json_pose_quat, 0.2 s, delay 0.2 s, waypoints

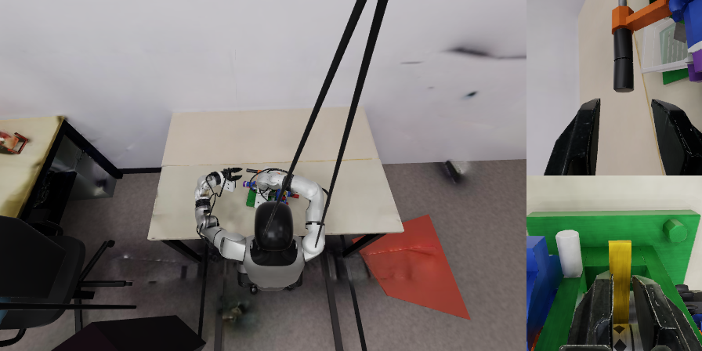R 271 37 123, 3 -1 -100, 17 99 0, 12. L 367 151 172, 49 -80 -35, -49 8 -87, 32. Camera -179 24 1119, 49 2 -87, 1 -100 -1
{"right": {"position": [0.271, 0.037, 0.123], "rotation": [0.017, 0.085, 0.996, -0.003], "gripper": 0.012}, "left": {"position": [0.367, 0.151, 0.172], "rotation": [0.047, -0.369, 0.735, -0.567], "gripper": 0.032}}

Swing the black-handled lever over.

{"right": {"position": [0.284, 0.032, 0.124], "rotation": [0.022, 0.091, 0.996, -0.003], "gripper": 0.000}, "left": {"position": [0.366, 0.151, 0.172], "rotation": [0.044, -0.372, 0.732, -0.569]}}
